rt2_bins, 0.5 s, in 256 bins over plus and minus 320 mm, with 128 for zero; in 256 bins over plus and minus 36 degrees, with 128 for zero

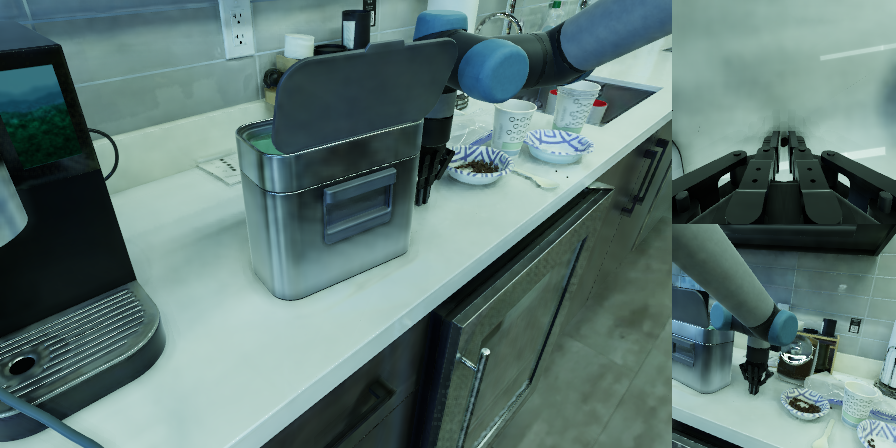R 653 76 21, 0 0 -100, 11 -99 0, 8. Camera 98 535 405, 75 -38 -54, -46 -89 0

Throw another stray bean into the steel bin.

0 127 129 152 128 128 128 254
